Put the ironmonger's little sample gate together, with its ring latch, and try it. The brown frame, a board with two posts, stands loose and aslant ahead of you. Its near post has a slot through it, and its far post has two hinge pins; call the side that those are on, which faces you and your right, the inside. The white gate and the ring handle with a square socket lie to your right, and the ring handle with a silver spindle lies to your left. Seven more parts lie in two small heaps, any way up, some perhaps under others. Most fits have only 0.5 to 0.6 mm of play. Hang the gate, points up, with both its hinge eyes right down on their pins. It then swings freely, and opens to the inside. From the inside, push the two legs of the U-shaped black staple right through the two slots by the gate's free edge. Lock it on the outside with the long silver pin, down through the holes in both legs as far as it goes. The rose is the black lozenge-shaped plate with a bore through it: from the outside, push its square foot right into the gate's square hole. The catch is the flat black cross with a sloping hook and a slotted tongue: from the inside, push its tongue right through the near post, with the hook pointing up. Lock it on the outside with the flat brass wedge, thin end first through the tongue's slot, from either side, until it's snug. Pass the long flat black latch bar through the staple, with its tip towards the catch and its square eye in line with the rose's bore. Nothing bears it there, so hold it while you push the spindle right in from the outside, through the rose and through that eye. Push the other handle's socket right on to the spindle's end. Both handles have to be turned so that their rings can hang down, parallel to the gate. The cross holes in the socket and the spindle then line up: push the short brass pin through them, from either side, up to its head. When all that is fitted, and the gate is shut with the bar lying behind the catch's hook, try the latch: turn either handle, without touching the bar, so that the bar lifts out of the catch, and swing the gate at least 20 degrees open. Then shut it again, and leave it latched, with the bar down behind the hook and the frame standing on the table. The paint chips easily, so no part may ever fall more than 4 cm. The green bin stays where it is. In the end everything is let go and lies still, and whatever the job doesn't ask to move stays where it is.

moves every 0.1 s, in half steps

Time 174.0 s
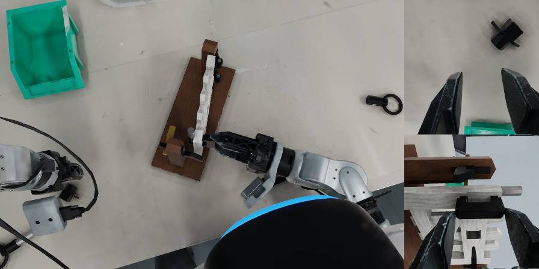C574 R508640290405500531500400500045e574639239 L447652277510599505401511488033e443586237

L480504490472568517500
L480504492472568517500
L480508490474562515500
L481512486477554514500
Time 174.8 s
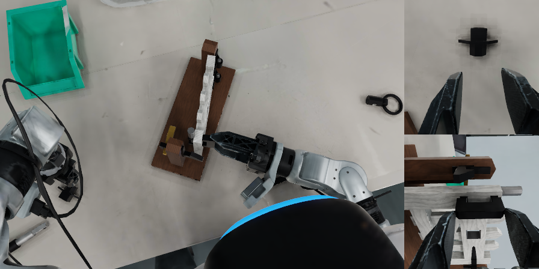C574 R508640290405500531500400500045e574639239 L444656276493598483411502545033e448583248

L496526486
L500512492
L502506494
L502506492
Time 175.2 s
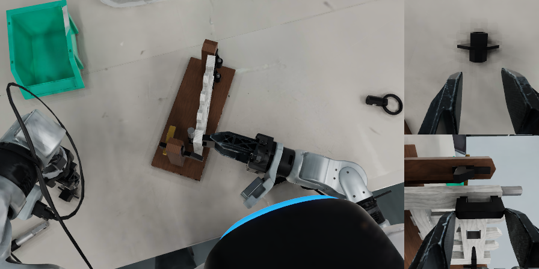C574 R508640290405500531500400500045e574639239 L443658275493598482411502545033e448585249

L502506492
L502506492
L500504494
L499502496
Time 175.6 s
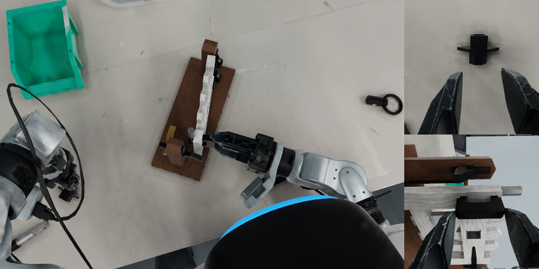C574 R508640290405500531500400500045e574639239 L443659274493598482411502545033e448585249

hold
hold
L501520498
L501538498501500498500
L500540500
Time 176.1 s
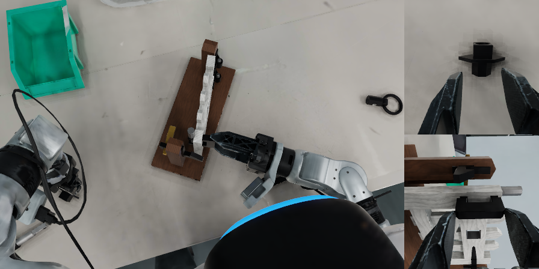C574 R508640290405500531500400500045e574639239 L443663273493598480410503544033e448587249

L500530506
L500522506e507498511
L501516504e509492513
L499512498
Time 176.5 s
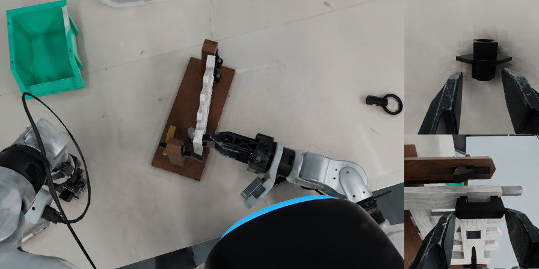C574 R508640290405500531500400500045e574639239 L444667274494598482411503545033e449588251

L495510494
L498504501
hold
L498502499500500500467e506490508
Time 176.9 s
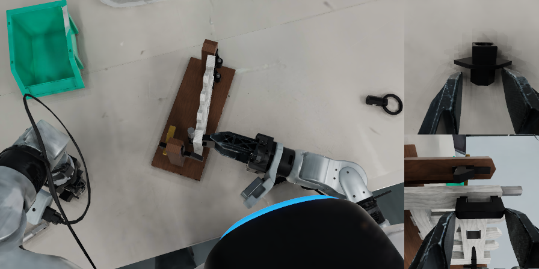C574 R508640290405500531500400500045e574639239 L443668274494598482411502545026e449588251

L499502498500500500467e506490506
L499502496500500500481
L497502495500500500481
L499502496499500502481
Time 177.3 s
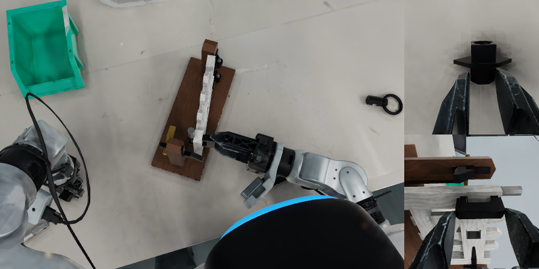C574 R508640290405500531500400500045e574639239 L443668274494598483411502545020e449587252

hold
L499500496
hold
hold
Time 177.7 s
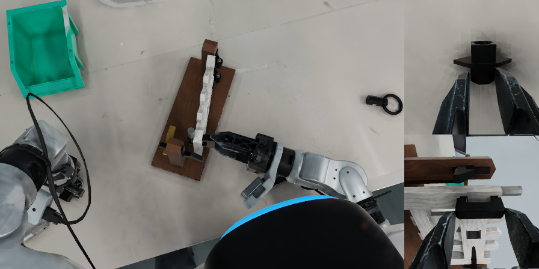C574 R508640290405500531500400500045e574639239 L443668274493598483411502545020e449587252

L499496498
L499492498
L501482498
L499472502
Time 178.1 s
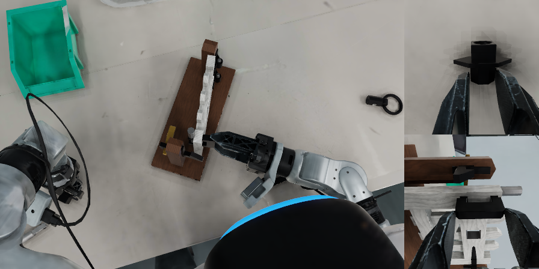C574 R508640290405500531500400500045e574639239 L443667273493598482411502545020e449586252

L499466504
L499468504
L499478504
L499488504
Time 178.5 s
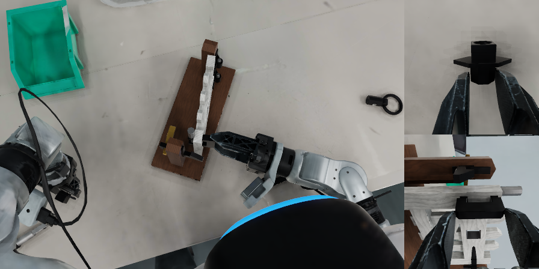C574 R508640290405500531500400500045e574639239 L444663273494598481410503544020e449583250

L499494504
L498494506
L498494508
L498494508
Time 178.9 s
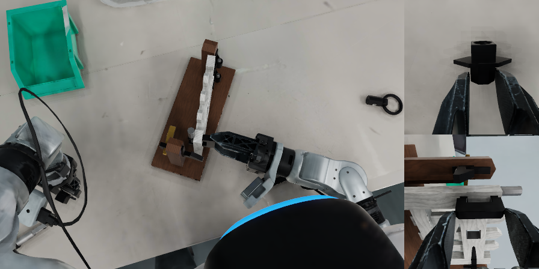C574 R508640290405500531500400500045e574639239 L444663273494598481410503544020e449583250

L496494505
L497496503
hold
hold
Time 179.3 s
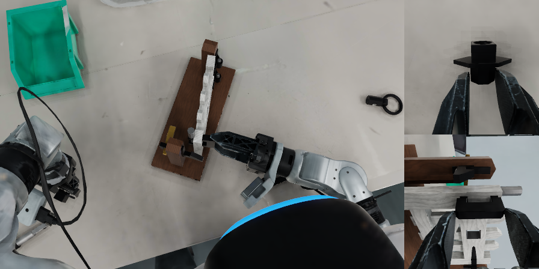C574 R508640290405500531500400500045e574639239 L443662273494598482410502544020e449583250

hold
L504490514505498497490
L511482526509494497490
L524476553519486493490
L537474572526478489490
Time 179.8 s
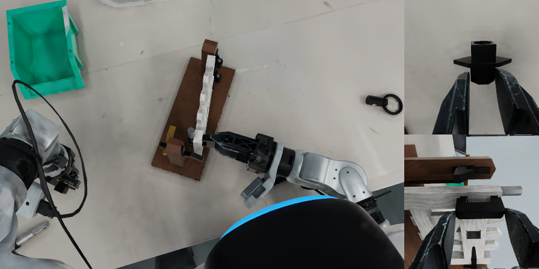C574 R508640290405500531500400500045e574639239 L445659279495599489409500540020e450582251

L549468594534472485490
L555464607539470482490
L559462614543468482490
L559460616543468482490
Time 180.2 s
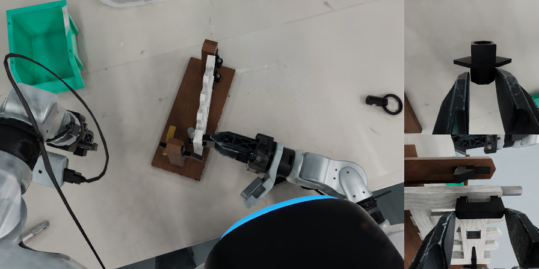C574 R508640290405500531500400500045e574639239 L452653297503599511403500524020e452582254

L559460614542466479490
L559458614544464480490
L563458611542460479490
L568458606538456478490
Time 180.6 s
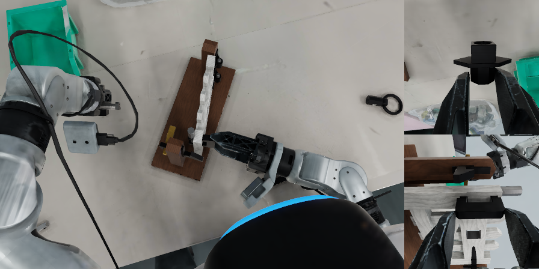C574 R508640290405500531500400500045e574639239 L461647316505594534400505503020e455584258

L572458595531446474490
L571460582523438472490
L572466553507430469490
L571472528496426465490
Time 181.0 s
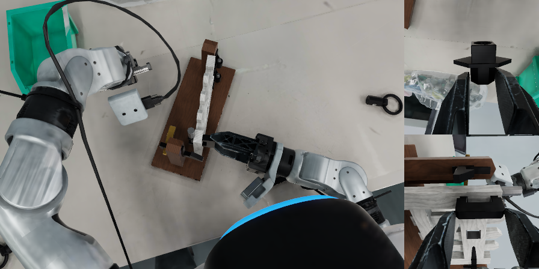C574 R508640290405500531500400500045e574639239 L471642328501589545407517468020e460587263

L562482496481424465490
L559490476472428462490
L557498457464432462490
L554502447460434461490
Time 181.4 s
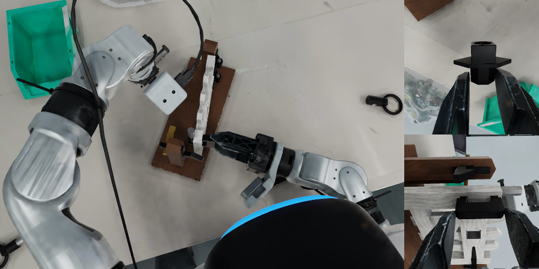C574 R508640290405500531500400500045e574639239 L477643323500596529434521428020e463589265

L553504443459438463490
L555504442457438462490
L552502447462446466490
L550500452468454469490
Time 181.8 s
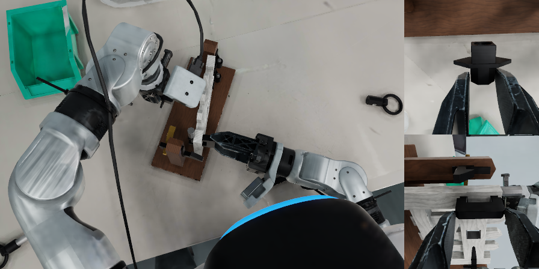C574 R508640290405500531500400500045e574639239 L483645312510599507467510406020e463590265

L545498461476466476490
L542496471481474480490
L543494482490486486490
L543492488495492490490
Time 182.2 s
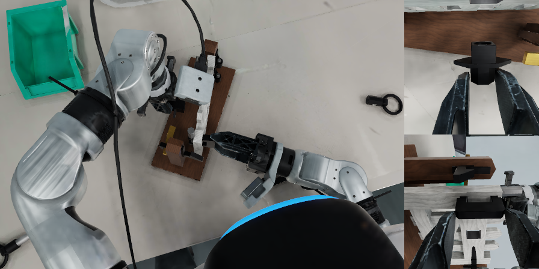C574 R508640290405500531500400500045e574639239 L488646307517599498483501402020e463590265

L533492493500498494490
L525490499502500492490
L518488503502502492490
L516488503502502494490
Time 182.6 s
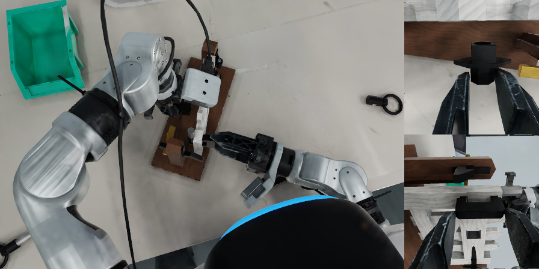C574 R508640290405500531500400500045e574639239 L490647306518598498483501401020e464590266

L514488502502502494490
L514490502502502494490
L512492502
L508494500
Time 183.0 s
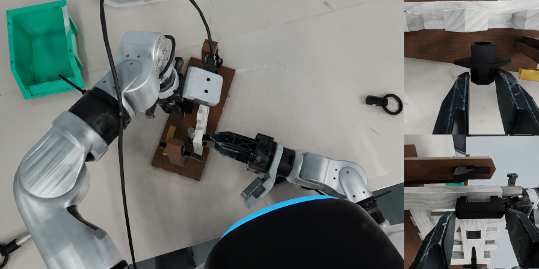C574 R508640290405500531500400500045e574639239 L491646307520598499483502401020e464590266

L504496499
hold
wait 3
L502500501
L504500499
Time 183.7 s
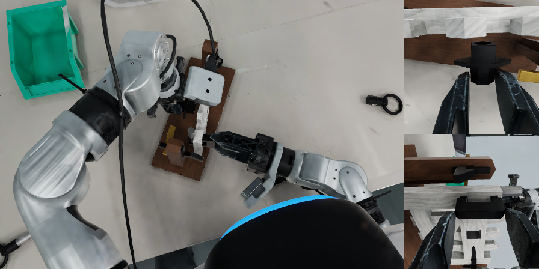C574 R508640290405500531500400500045e574639239 L492645307520598499483502402020e464590266

L506500500
L509500498
L509500498
L506500500
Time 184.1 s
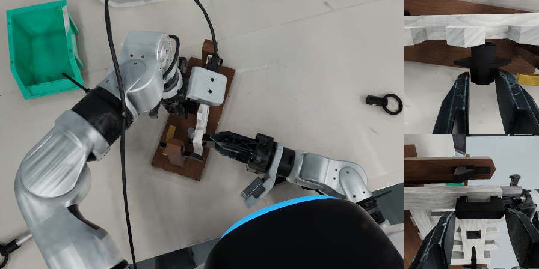C574 R508640290405500531500400500045e574639239 L493645306520598498483502402020e464590266

L506500500
L506500500
L506500500
L506500500e506488502
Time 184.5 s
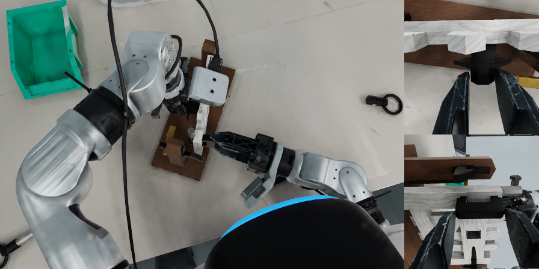C574 R508640290405500531500400500045e574639239 L494645306520598499483502402020e465590266

L504502499e506486502
L501506498
L501508496
L501502498
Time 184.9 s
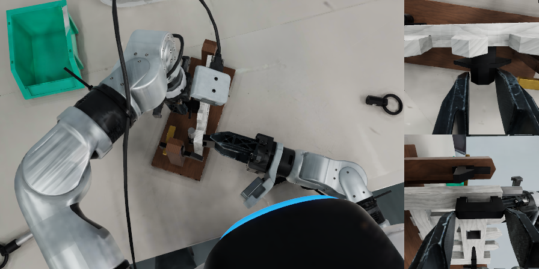C574 R508640290405500531500400500045e574639239 L494645307520598499483503402020e465588266

L501502496
L502502494
L502504494
L501506496501498498490
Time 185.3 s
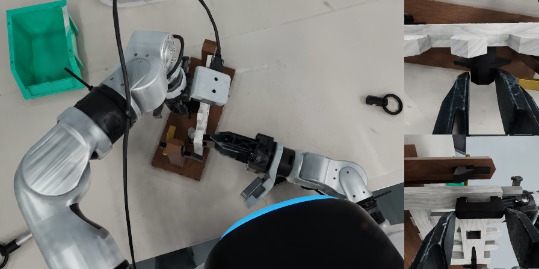C574 R508640290405500531500400500045e574639239 L494645306520598499483503401020e465588266

L502506499499500498490
L504506501
L504502501498504499490
L506500502
